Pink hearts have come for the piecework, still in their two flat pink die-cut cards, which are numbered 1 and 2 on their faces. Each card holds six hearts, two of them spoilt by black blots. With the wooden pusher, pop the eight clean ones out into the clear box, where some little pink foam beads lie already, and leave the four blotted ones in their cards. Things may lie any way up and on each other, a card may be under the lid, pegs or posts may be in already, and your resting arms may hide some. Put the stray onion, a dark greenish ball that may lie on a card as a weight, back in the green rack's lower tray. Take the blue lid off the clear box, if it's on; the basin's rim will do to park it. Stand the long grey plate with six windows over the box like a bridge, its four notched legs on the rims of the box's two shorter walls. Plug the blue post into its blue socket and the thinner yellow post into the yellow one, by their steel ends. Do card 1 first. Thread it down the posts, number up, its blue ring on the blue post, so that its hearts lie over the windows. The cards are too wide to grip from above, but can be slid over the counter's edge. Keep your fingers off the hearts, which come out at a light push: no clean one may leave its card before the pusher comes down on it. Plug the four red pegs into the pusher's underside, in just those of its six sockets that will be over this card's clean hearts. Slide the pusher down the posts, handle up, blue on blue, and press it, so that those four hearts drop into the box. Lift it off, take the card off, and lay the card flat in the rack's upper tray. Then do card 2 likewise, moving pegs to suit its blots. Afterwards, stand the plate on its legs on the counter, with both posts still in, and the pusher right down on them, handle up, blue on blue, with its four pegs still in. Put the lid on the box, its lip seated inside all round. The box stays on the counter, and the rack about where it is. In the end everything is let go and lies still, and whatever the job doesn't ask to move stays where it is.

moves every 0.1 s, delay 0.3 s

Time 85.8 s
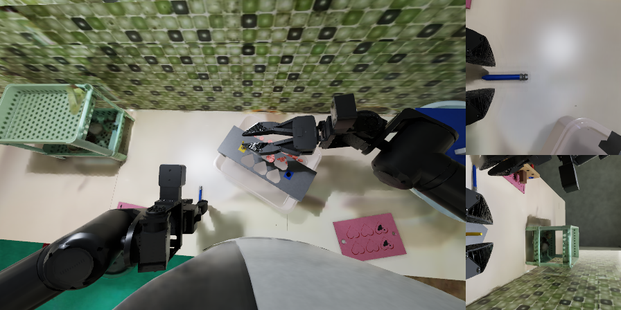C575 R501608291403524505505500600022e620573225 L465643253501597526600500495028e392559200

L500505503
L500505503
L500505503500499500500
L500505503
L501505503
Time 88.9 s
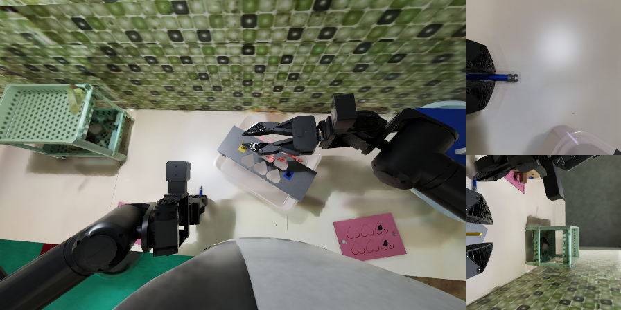C575 R501608291403524505505500600022e620573225 L465651256501597526600500498009e395563200

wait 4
L500481500
L500461500500499499492
L502451502498496495492
L501452501494492492492
L498452504494491492492
L498453504494491492492
L497472504498495496492
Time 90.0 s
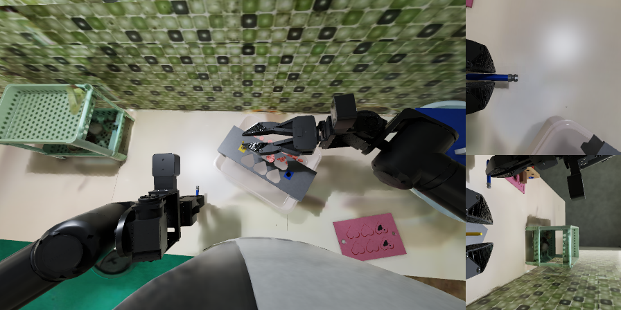C575 R501608291403524505505500600022e620573225 L466634255506598520600492506009e390556202

L496491505e495489504
Le497495505
hold
hold
L508499500498496496492e503506496
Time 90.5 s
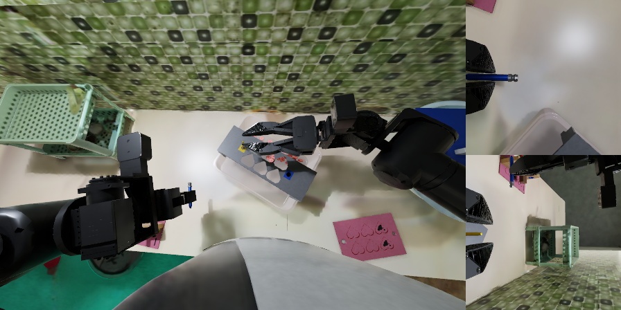C575 R501608291403524505505500600022e620573225 L465623256512598516598486514009e385547204

L526498499493488486492e513521483
L547493501488479475492e526538470
L560485509486475469492e537547467
L560478515488478469492e539545474
L543481514493485477492e530530484
